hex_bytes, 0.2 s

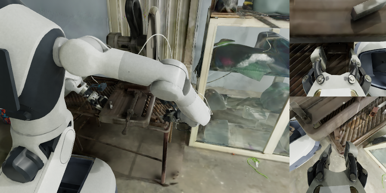R 103 674 827, -53 54 66, 78 0 63, 39. L -263 728 998, 74 65 -15, -20 0 -98, 74. Camera 749, 0 55 84, 100 1 0

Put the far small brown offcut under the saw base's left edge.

800800800800800800AEA7E180279280080080069C
